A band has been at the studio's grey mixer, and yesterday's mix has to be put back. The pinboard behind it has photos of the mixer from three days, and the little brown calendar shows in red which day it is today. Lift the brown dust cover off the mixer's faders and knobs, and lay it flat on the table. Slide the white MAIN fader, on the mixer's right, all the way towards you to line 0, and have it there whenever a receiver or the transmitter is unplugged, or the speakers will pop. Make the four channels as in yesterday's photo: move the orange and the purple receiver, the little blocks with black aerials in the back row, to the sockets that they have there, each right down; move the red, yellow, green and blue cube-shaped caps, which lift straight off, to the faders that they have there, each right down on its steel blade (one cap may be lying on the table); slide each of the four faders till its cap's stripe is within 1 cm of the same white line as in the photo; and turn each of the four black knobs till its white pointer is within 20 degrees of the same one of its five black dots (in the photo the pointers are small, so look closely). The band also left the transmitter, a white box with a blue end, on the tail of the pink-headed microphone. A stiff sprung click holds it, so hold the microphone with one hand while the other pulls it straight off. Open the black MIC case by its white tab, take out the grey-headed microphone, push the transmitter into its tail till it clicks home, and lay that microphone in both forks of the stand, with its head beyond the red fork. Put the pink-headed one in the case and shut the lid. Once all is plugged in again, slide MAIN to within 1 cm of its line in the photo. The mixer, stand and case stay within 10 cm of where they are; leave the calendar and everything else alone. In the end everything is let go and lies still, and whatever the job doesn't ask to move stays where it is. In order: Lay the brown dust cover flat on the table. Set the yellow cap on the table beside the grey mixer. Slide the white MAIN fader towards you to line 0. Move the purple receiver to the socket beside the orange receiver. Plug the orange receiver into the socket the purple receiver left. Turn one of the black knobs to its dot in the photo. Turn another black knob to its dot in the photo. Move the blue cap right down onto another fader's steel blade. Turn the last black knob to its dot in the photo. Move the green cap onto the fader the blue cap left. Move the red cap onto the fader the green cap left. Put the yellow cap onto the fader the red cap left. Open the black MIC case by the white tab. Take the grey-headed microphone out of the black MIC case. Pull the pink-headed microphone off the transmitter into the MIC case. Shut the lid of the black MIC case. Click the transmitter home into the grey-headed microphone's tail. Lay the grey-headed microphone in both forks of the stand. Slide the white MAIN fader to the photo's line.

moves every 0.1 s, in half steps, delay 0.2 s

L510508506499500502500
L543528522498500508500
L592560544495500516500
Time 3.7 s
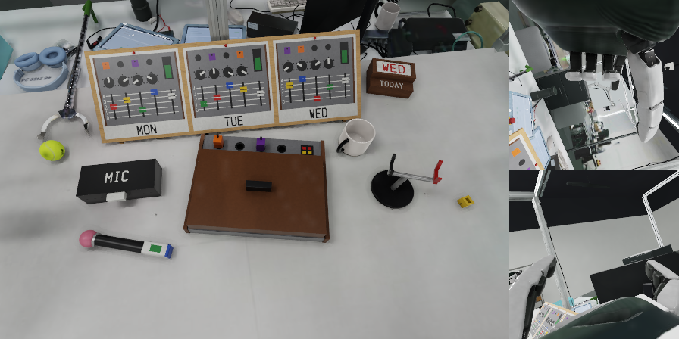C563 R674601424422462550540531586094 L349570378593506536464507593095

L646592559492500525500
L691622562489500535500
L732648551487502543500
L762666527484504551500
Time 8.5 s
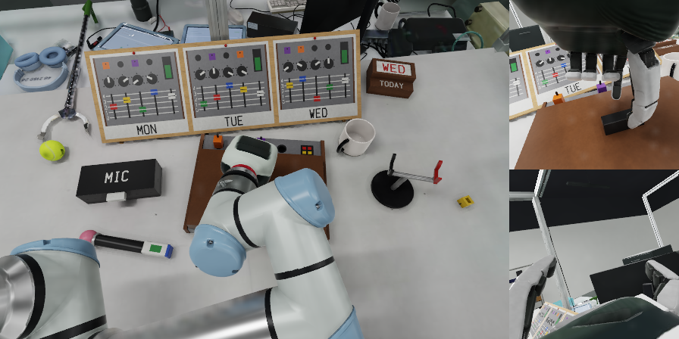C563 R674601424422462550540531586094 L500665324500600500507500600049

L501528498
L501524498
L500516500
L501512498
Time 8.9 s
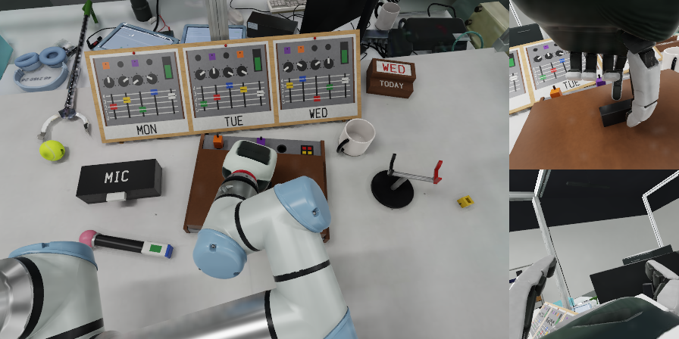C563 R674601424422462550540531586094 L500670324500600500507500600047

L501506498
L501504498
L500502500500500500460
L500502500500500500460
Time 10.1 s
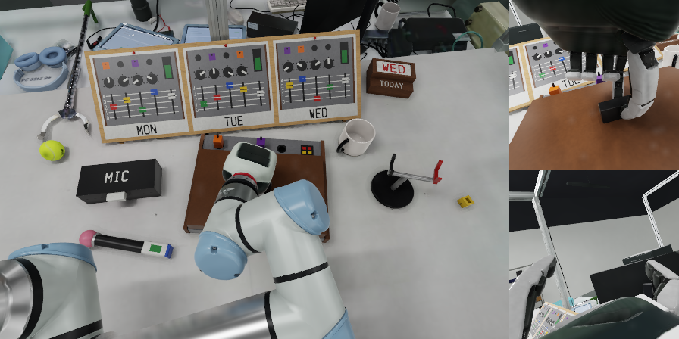C563 R674601424422462550540531586094 L500672323500600500507500600019

L502462504
L502462504
L501464505
L501464505
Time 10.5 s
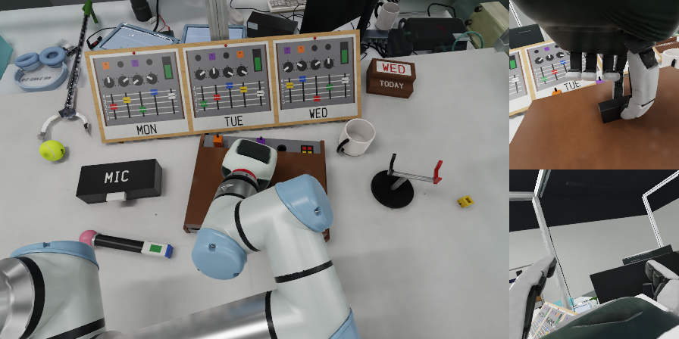C563 R674601424422462550540531586094 L500667323500600500507500600019

L502464504
L502464504
L502464504
L501464505
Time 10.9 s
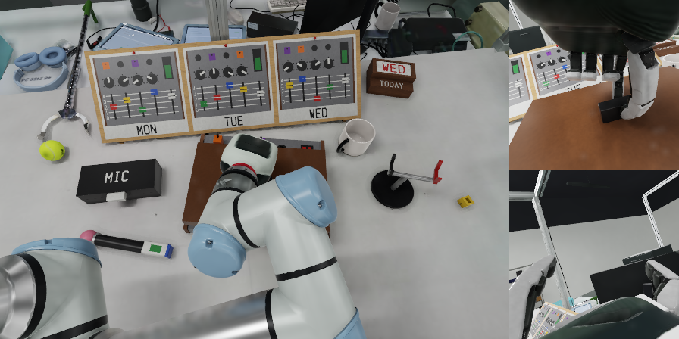C563 R674601424422462550540531586094 L500662323500600500507500600019

L502476504
L502486504
L501492503
L501492503
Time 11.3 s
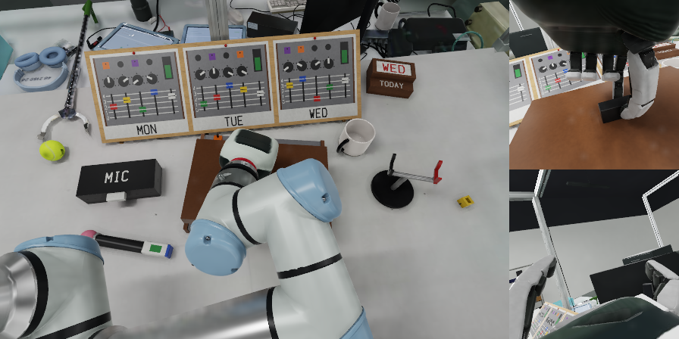C563 R674601424422462550540531586094 L500658323500600500507500600019

L501494503
hold
hold
hold
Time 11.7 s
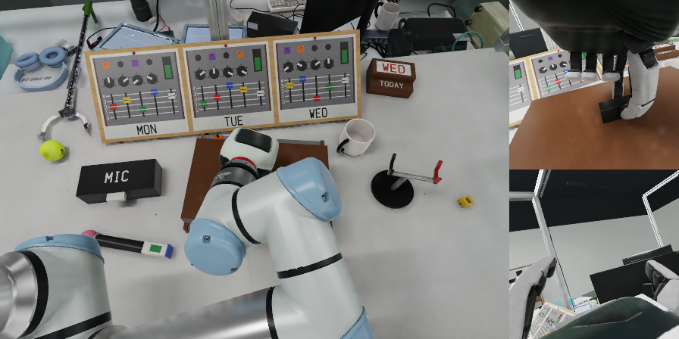C563 R674601424422462550540531586094 L500657323500600500507500600019

hold
L526502483497508501490
L593504439487528502490
L679498375478558501490
L739482324475582499490
L667480372485560498490
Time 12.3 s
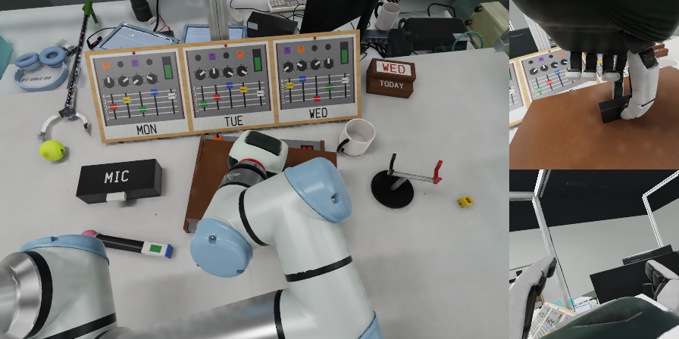C563 R674601424422462550540531586094 L509657318499600496517504598019

L658466372490560497490
L641458381494556494490
L647452375495558493490
L568474438499528495490
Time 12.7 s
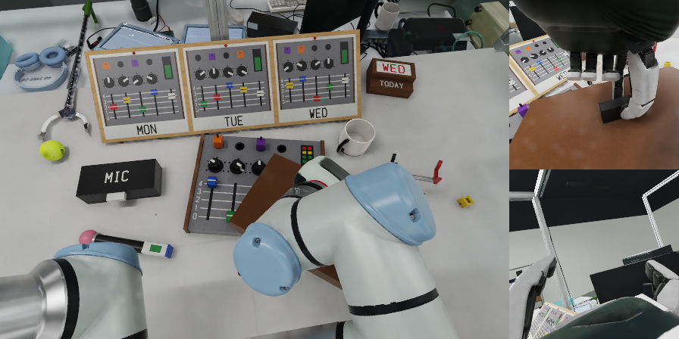C563 R674601424422462550540531586094 L541652293496599487554513583019

L518494481501508498490
L503502495
L500504496
L500504496
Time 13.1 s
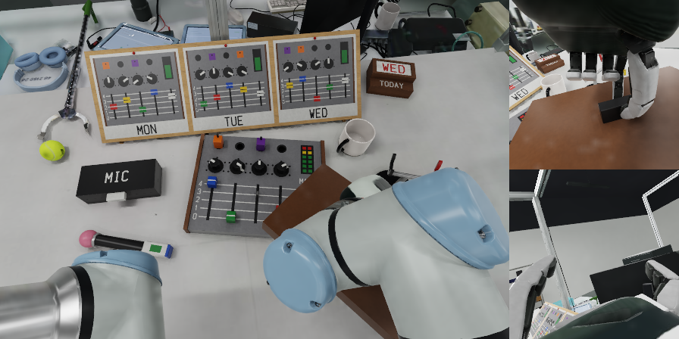C563 R674601424422462550540531586094 L554647282497599487569511571019

L500504496
L500504496
hold
hold
hold
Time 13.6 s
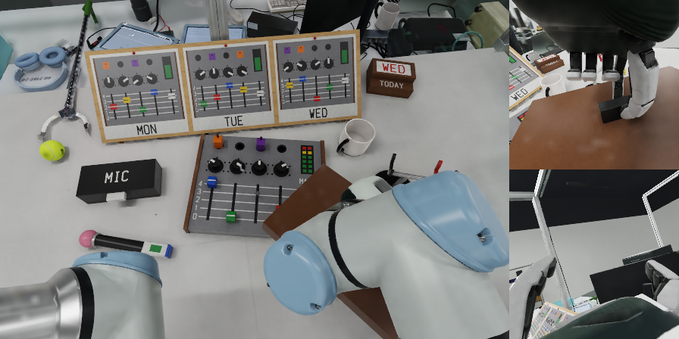C563 R674601424422462550540531586094 L555647282497599487569511571019

hold
L515508490499506502490
L555532460499520502490
L610562418502540501490
L656584378506558497490
L675594350510568494490
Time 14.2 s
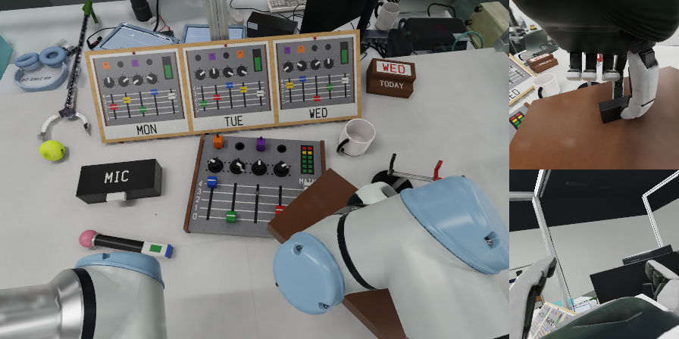C563 R674601424422462550540531586094 L560651278495599487574512566019

L673592337512570491490
L654580338511566488490
L622560362511554488490
L578536406508534491490
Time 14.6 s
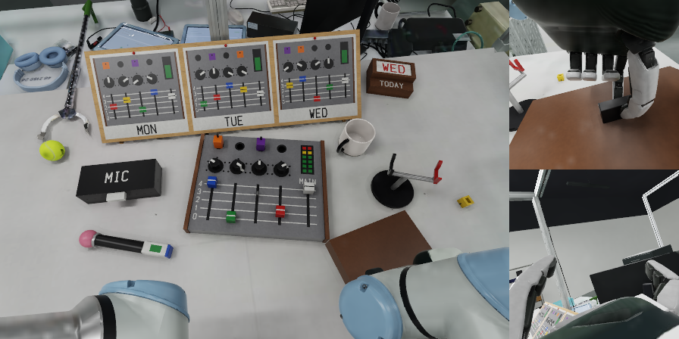C563 R674601424422462550540531586094 L589668251495600495595506532019

L537512457506516494490
L513498489
L504494500
hold
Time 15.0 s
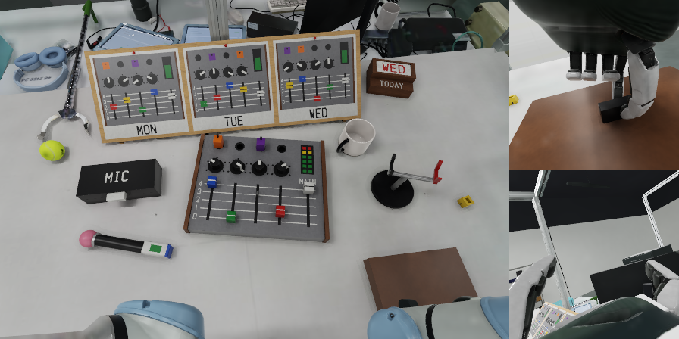C563 R674601424422462550540531586094 L602675236500600500599500512019

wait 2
L502510501
L502522501
L500522500
L496526502
L495528501
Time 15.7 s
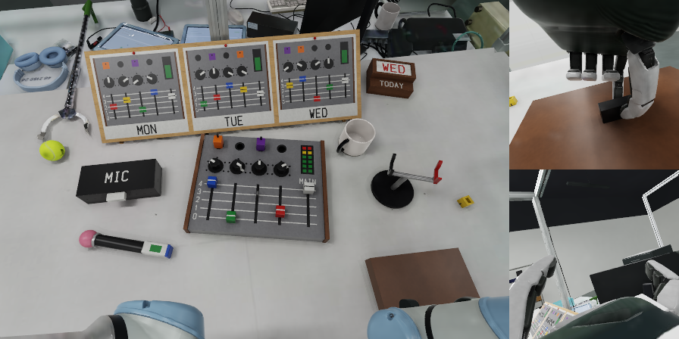C563 R674601424422462550540531586094 L603677236500600501599500511019

L496530502
L496526502
L496520502
L496516502
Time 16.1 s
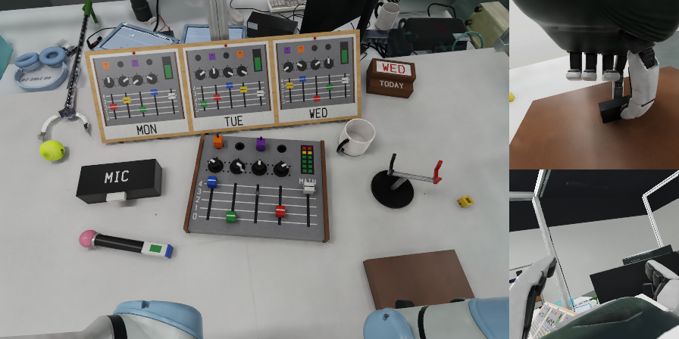C563 R674601424422462550540531586094 L603680235500600501599500511019

L495512504
L494510503
L494510503499498502538
L492510502499498502538
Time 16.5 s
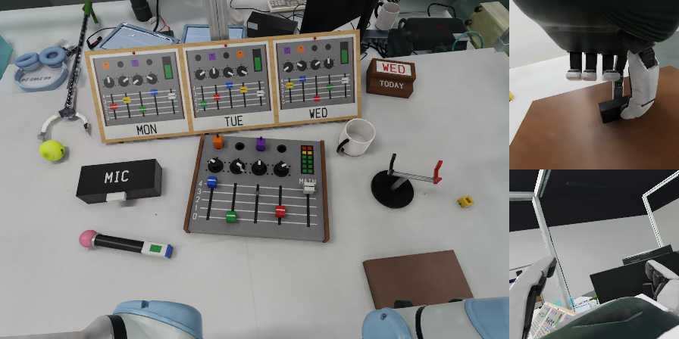C563 R674601424422462550540531586094 L604682236501600501599499511019

L492510502499498502526
L494506503499500502507
L498502503
hold
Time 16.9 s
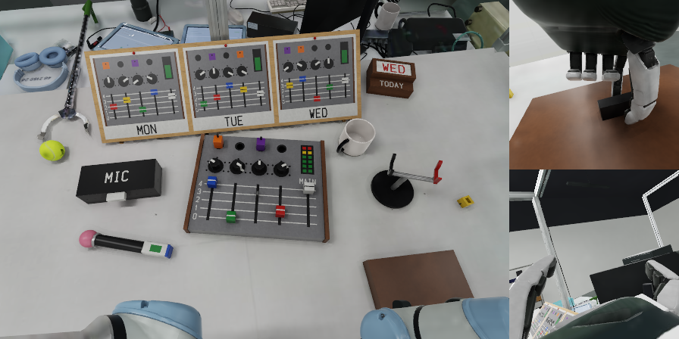C563 R674601424422462550540531586094 L603683236500600500599500512046

hold
L500486500
L500474500
L501474498
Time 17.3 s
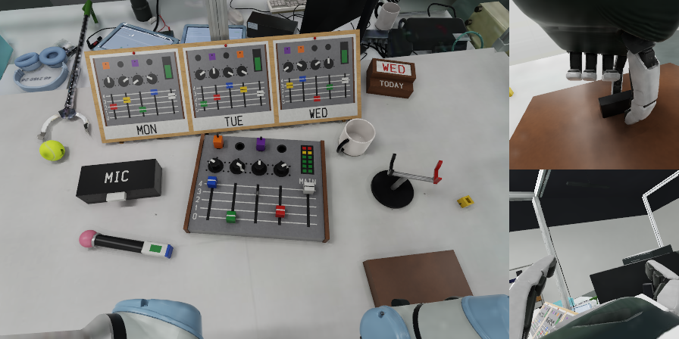C563 R674601424422462550540531586094 L603683236500600500599500512046

L503474499
L504470498
L503472499
L501472498
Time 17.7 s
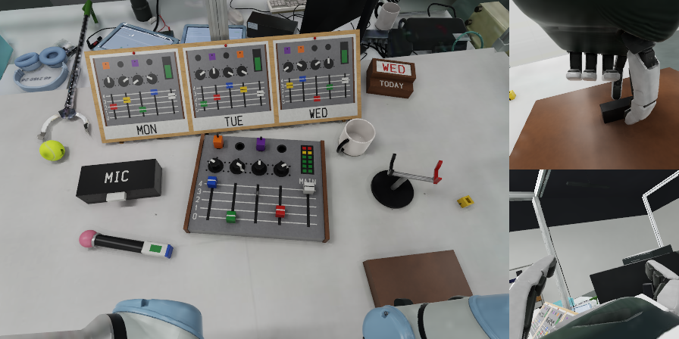C563 R674601424422462550540531586094 L602679236499600500599501512046

L501470498
L503472499
L504486498
L504496498
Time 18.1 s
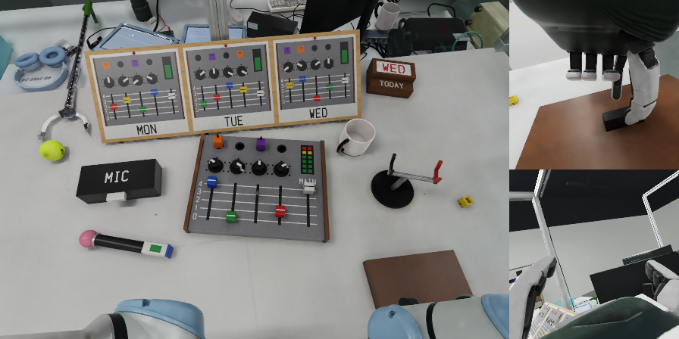C563 R674601424422462550540531586094 L602674236500600500599501512046

hold
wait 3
R497516482498496492500
R490548441495488472500
R484578400493480457500
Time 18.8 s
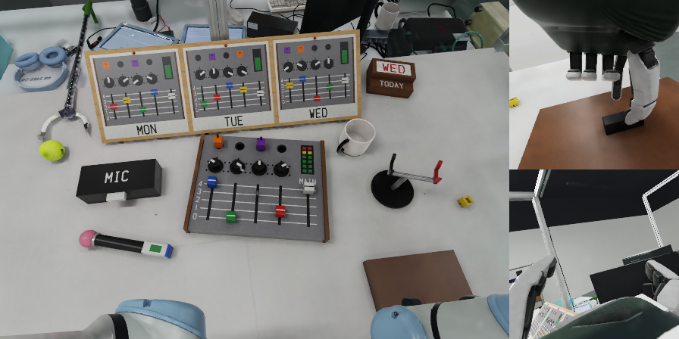C563 R674602424422462550540530586094 L603673236500600500599500512046

R489572403495482458500
R494538446497490477500
R500508484500496493500
hold
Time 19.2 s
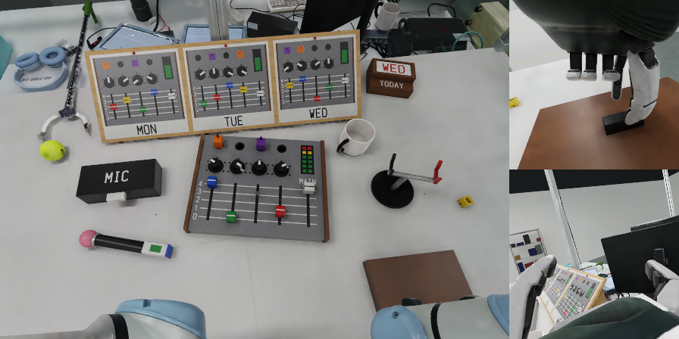C563 R672613410411483542538525589094 L603673236500600500599500512046

hold
hold
R499504497
R492520486500498493500
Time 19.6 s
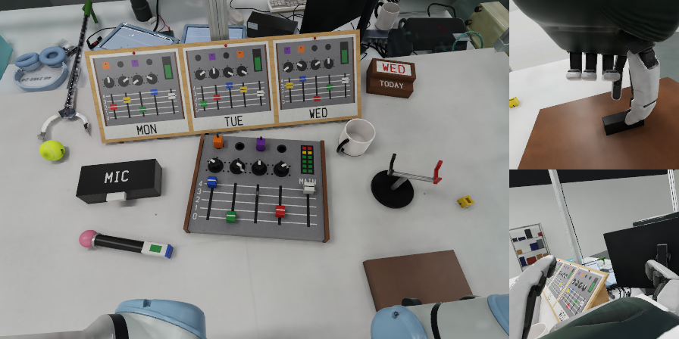C563 R672614409410484541537525590094 L603673236500600500599500512046

R479544469498492483500
R464568447497486473500
R456586428497482466500
R453602410498478460500
R452614396498474452500
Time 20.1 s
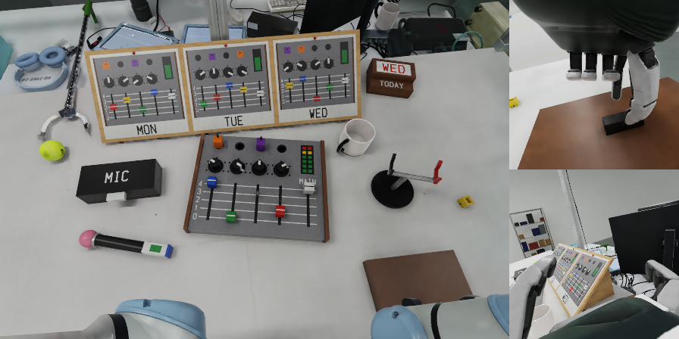C563 R668622403407495537535522591094 L603673236500600500599500512046

R452622380500472449500
R456624368501470447500
R464624359502466445500
R473618355503464444500
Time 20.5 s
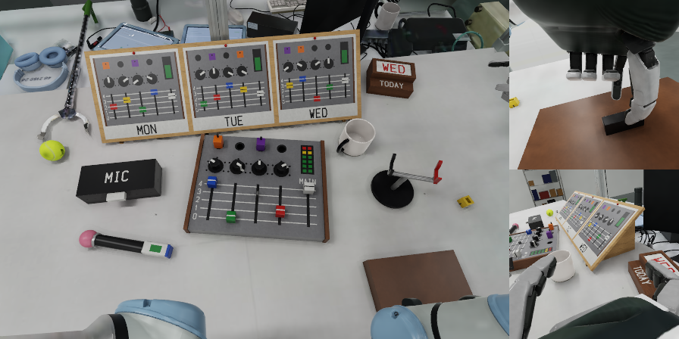C563 R660642384405523522525513596094 L603673236500600500599500512046

R481610353504462445500
R490600353508462447500
R501590359509462449500
R505576369509462452500
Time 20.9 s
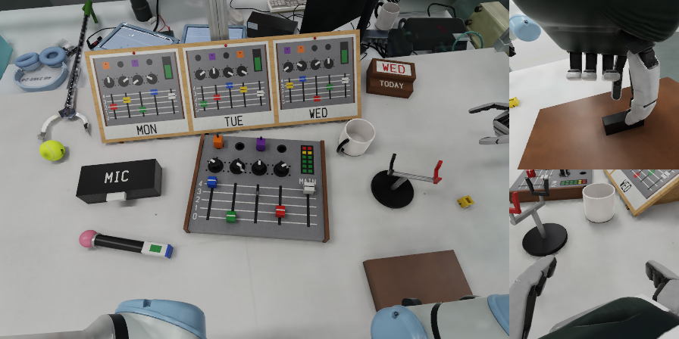C563 R655663358416554502506505600094 L603673236500600500599500512046

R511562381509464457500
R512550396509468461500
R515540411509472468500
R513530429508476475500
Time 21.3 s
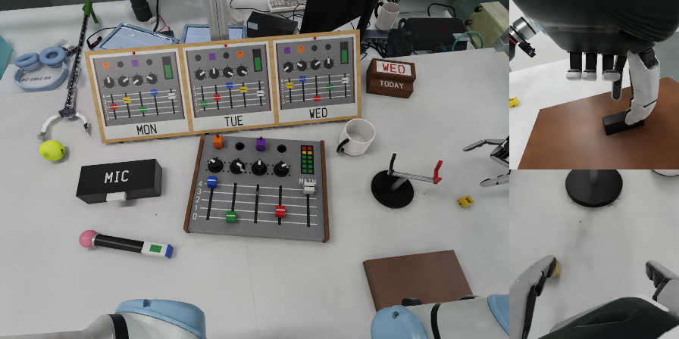C563 R656676336436576489484501599094 L603673236500600500599500512046

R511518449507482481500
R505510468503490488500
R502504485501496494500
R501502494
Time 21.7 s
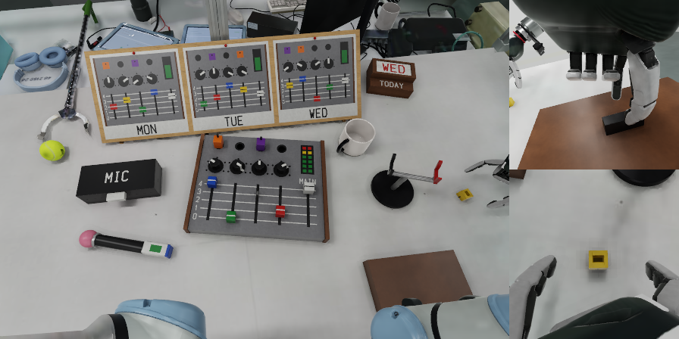C563 R658681324451586485471500596094 L603673236500600500599500512046

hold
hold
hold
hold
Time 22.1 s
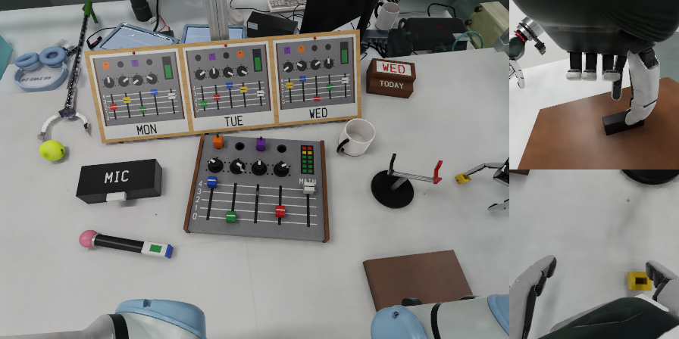C563 R659682322452587485470500595094 L603673236500600500599500512046

R503500511500500500460
R508502523500502500460
R510502534500504500482
R509504533
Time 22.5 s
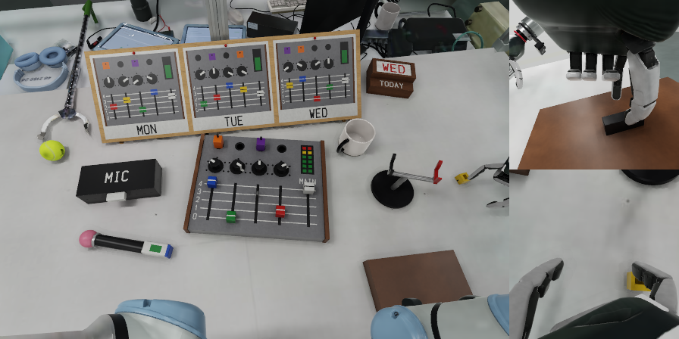C563 R659682323452587485470500595064 L603673236500600500599500512046

R509502533500504500500
R508504530
R509502528
R508502526500504500500
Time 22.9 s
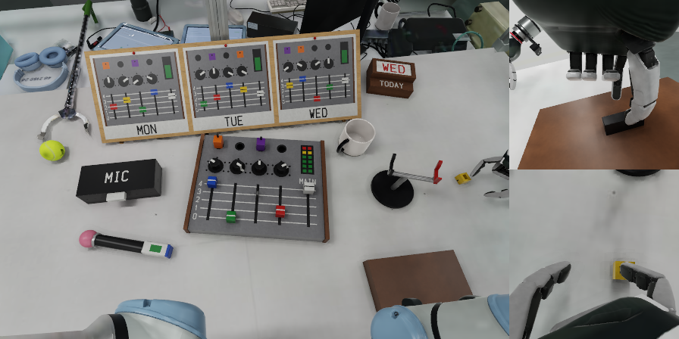C563 R660682329452587486472500596054 L603673236500600500599500512047

R508502523
R507502520
R505502519
R506502517
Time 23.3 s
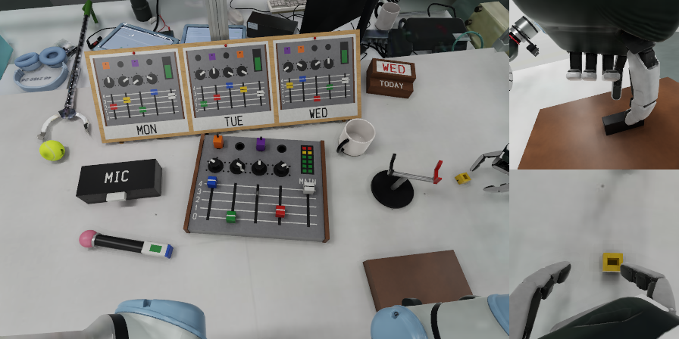C563 R662682333452587487474500597054 L603673236500600500599500512047

R503502511500502500500
R503502511
R503502511
R504502514
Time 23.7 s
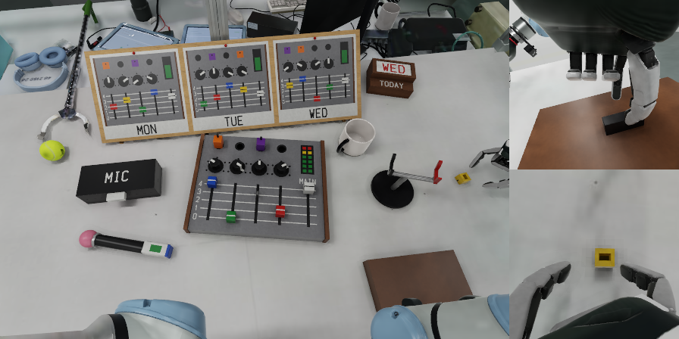C563 R662682336452587487474500597054 L603673236500600500599500512047

R505502512500502500500
R504500509
R504500509
R502500508
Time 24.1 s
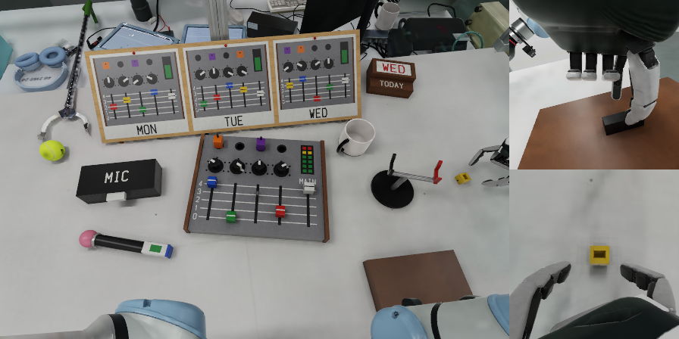C563 R663683338452587488475500597054 L603673236500600500599500512047

R502502508
R503502506500502500500
R503502506
R503500506
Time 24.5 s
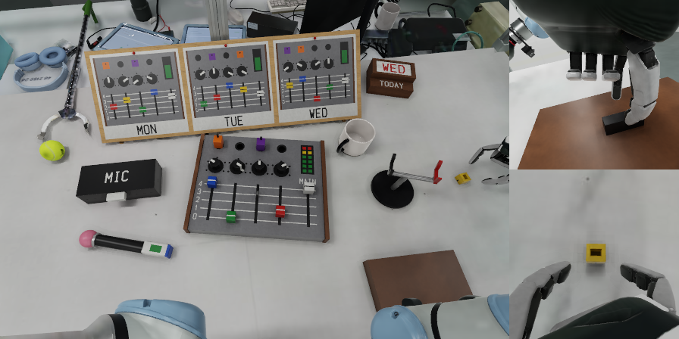C563 R663683339452587488475500597054 L603673236500600500599500512047

R501502505
R503502506
R503502506
R503500506499502502500
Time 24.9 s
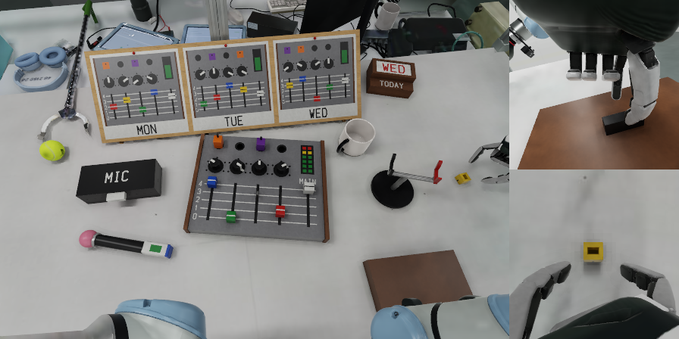C563 R664683340452587488476499597054 L603673236500600500599500512047

R501500505
R503500506
R502500508
R501502505
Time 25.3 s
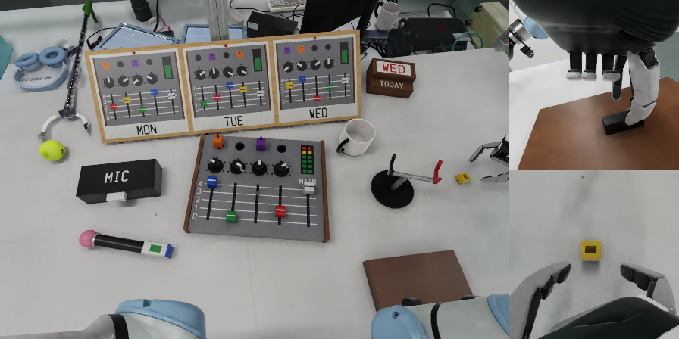C563 R664683341451586488476500597054 L603673236500600500599500512047

hold
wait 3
R495510501500502500492
R487518502500504500492
R484526500
